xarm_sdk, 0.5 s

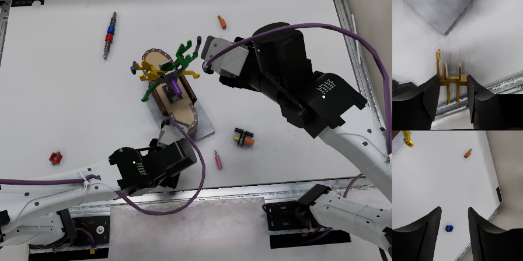R 317 -155 252, 74 34 -58, 67 -39 63, 38. L 137 46 36, 42 -20 -89, -42 -91 1, 39. Camera -30 -28 804, 33 -1 -94, -7 -100 -1
right.set_servo_cartesian([316.8, -154.8, 252.2, 132.2, -31.1, 89.4])
right.set_gripper_position(381)
left.set_servo_cartesian([137.5, 45.5, 36.2, 179.4, -27.6, -24.4])
left.set_gripper_position(382)

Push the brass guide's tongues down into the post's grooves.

right.set_servo_cartesian([316.5, -154.9, 252.0, 132.2, -31.1, 89.4])
right.set_gripper_position(389)
left.set_servo_cartesian([140.1, 43.3, 65.9, 178.3, -29.0, -23.4])
left.set_gripper_position(0)
